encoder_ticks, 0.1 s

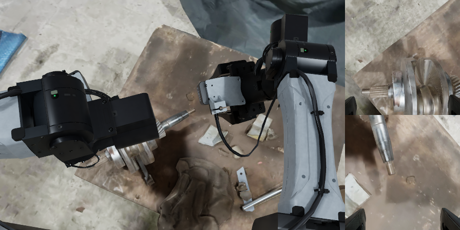R joints 18 142 144 -80 -34 -114, 461 -59 131, -1 58 -81, 70 59 41, 72. L joints -48 103 96 -83 -26 -104, 276 115 178, 33 30 -89, 81 -57 11, 84. Camera 149 -101 704, 37 18 -91, 43 -90 0
2252,3667,3685,1140,1663,747,72,1504,3217,3142,1102,1748,865,84

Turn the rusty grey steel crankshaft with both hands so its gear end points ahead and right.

2253,3666,3700,1132,1652,759,72,1510,3210,3133,1104,1724,868,84
